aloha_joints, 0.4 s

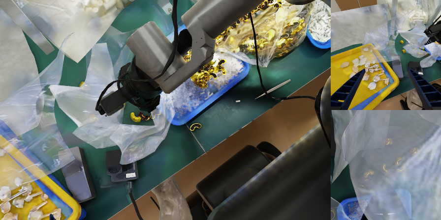R joints -91 -20 100 -81 107 -45 93, 371 86 68, 18 26 -95, 98 -6 17, 0. L joints 32 23 56 -124 -87 -78 -36, 240 415 241, 76 -31 -57, -37 -93 2, 102. Camera 154 144 895, 16 -13 -98, -62 -79 0
[0.553, 0.410, 0.983, -2.157, -1.513, -1.356, -0.637, 1.00, -1.582, -0.354, 1.747, -1.412, 1.872, -0.794, 1.631, 0.00]

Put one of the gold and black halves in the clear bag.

[0.553, 0.410, 0.983, -2.157, -1.513, -1.356, -0.637, 1.00, -1.592, -0.350, 1.757, -1.461, 1.863, -0.847, 1.690, 0.26]
